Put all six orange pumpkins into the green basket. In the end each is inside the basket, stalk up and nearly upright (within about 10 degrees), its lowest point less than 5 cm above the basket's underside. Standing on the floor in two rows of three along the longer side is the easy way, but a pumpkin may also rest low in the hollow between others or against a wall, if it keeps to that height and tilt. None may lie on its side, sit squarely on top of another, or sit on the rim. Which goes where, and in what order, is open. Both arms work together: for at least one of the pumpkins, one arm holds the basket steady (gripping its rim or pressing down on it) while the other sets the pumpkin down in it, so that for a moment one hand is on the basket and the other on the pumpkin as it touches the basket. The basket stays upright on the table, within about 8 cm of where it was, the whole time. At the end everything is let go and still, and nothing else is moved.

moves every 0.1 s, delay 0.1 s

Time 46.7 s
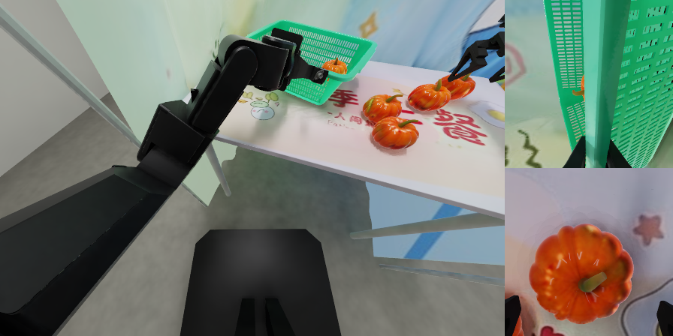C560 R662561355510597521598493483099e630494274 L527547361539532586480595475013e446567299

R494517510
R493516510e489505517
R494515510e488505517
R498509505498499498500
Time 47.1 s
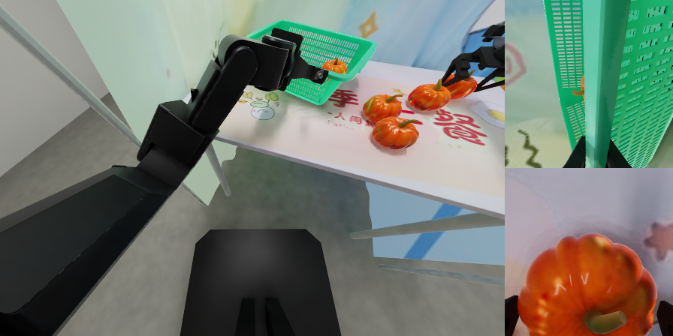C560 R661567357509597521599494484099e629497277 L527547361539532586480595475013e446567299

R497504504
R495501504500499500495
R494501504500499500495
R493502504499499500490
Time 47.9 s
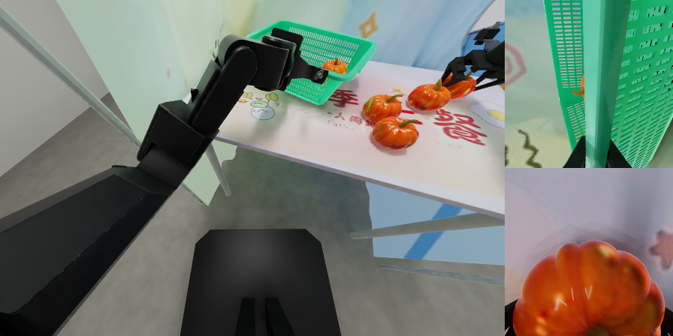C560 R661568359510597521599493485084e627497280 L527547361539532586480595475013e446567299

R498501500500499500490
R500501500500500500490
R500501499499500500495
R500501500500500500495
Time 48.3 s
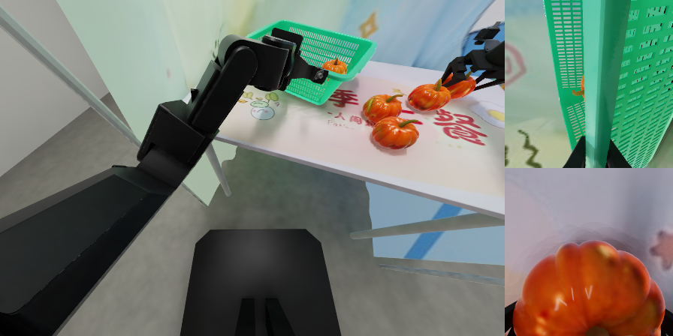C560 R660568359510597521599494485083e627497280 L527547361539532586480595475013e446567299

R498488500500500500495
R498476499500500500505
R483463507502499500500
R468457513503497500500
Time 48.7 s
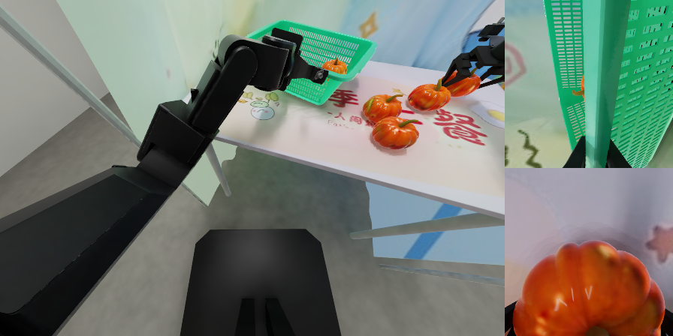C560 R660561359510597520598493482083e626494279 L527547361539532586480595475013e446567299

R459467514502495501500
R459476515501495500500
R461480513501495500500
R472483510501496500500
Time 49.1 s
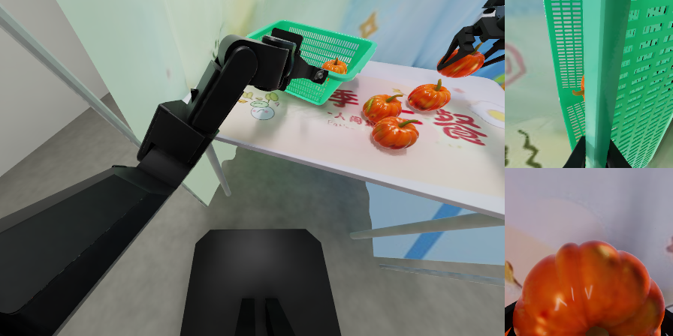C560 R646552363509597522599494486083e624488278 L527547361539532586480595475012e446567299

R472483510501497500500
R469482511502498500500
R460478514502496500500
R467481512502496501500
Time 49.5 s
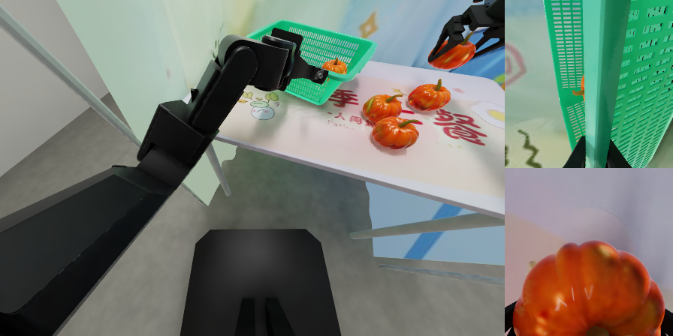C560 R636548366510597522599492487083e621484280 L527547361539532586480595475013e446567299

R468483512502496501500
R468483511502497501500
R460480514502496501500
R466482512502496501500
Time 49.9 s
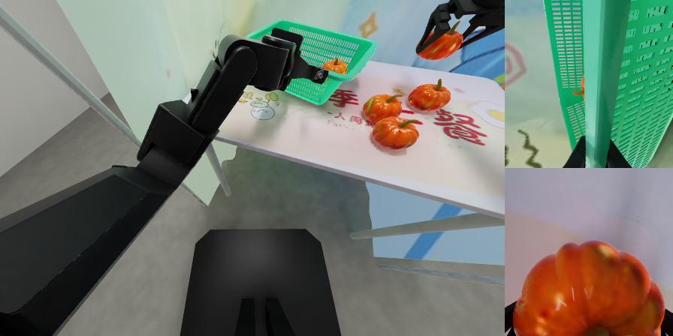C560 R625544370509597522599493489083e617482282 L527547361539532586480595475012e446567299

R468484512502496501500
R468485511
R461482514502497500500
R467484511502496500500
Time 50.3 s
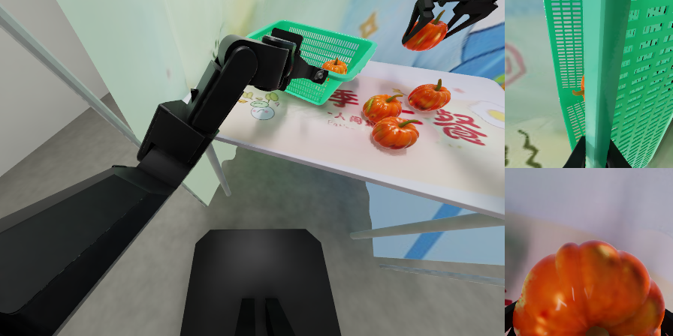C560 R614540375509597523599493492083e612479286 L527547361539532586480595475012e446567299

R468486510502497501500
R467486511502498501500
R461485513502497500500e485497509
R467487511502497501500e489499507
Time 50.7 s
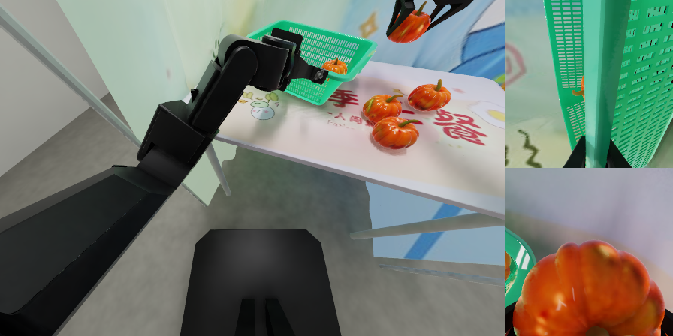C560 R602536379509597525600492494083e606478289 L527547361539532586479595475012e446567299

R470491511502497502500
R471496511
R463494514501498500500
R470491512502498500500
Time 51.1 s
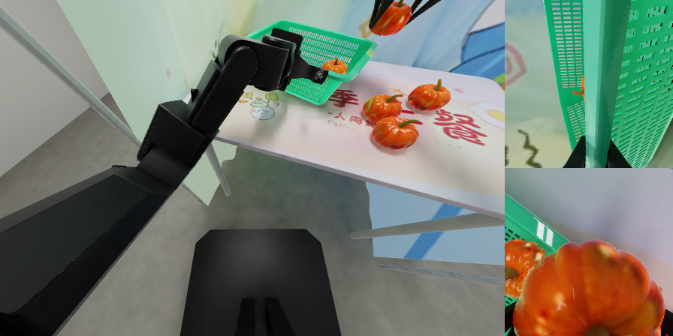C560 R589535383508596525600492498083e599477293 L527547361539532586479595475012e446567299

R474492511
R474494512502500502500
R466495515e479505512
R471494511
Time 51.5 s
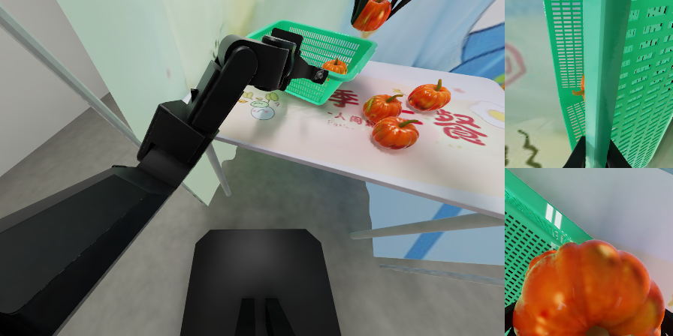C560 R576534387507596526600493500083e590478298 L527547361539532586480595475012e446567299

R473496512502498501500
R474496513
R469497514
R472498511502499500500
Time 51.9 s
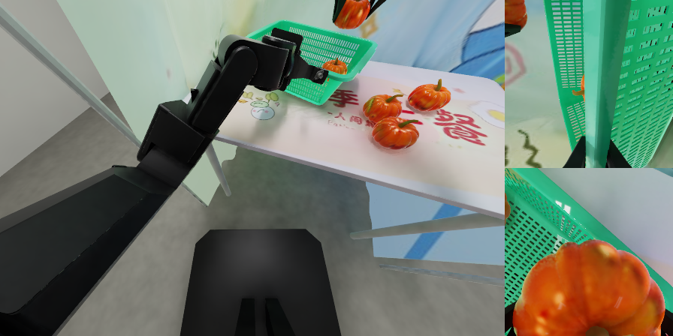C560 R566535391507596527600492501083e583479301 L527547361539532586480595475012e446567299

R479498509
R486498507
R488498508501500501500
R486498506
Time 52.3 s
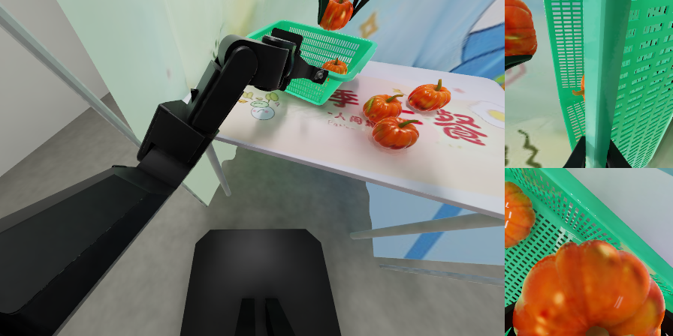C560 R560536393508596528600492502083e576481304 L527547361539532586480595475012e446567299

R489497506
R492497505
R493497504
R492497504
